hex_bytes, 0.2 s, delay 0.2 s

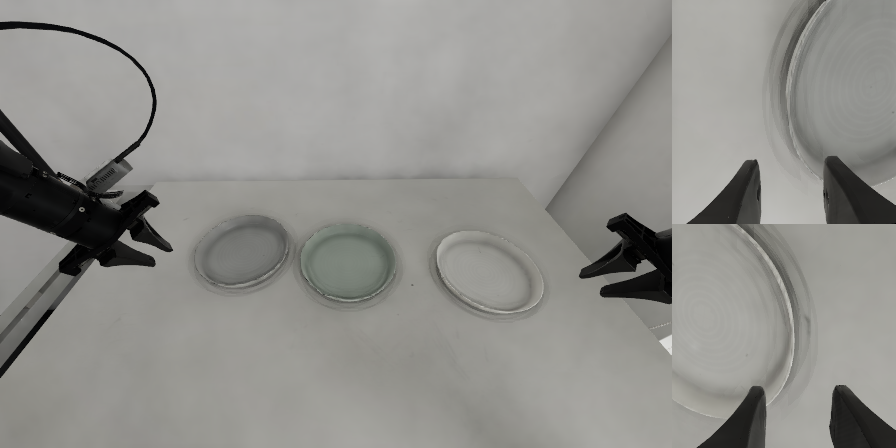R 375 322 213, -29 92 27, 64 40 -65, 27. L -287 328 271, 32 91 24, 71 -40 58, 25. Camera 430, 0 70 71, 100 0 0

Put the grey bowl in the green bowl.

800800800800800800B538077FB980800800800B65
